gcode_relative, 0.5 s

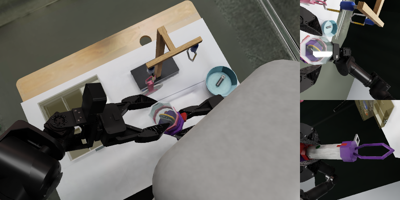R 177 -31 251, 8 99 14, -93 2 38, 30. L 221 1 355, -18 -89 -43, -93 1 36, 63. Camera 157 65 1023, 16 -8 -98, -44 -90 0

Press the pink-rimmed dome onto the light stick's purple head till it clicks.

T1 G91 G1 X0.0 Y0.0 Z0.0 A0.0 B0.0 C0.0 S0.0
T2 G91 G1 X-0.1 Y-0.1 Z-3.3 A0.0 B0.0 C0.0 S21.2
